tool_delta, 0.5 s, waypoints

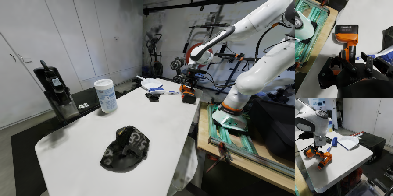R 379 353 718, -18 90 -40, -98 -11 18, 77. Camera 431, 2 54 84, 100 -4 0

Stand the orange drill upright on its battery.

R501502551501500498501
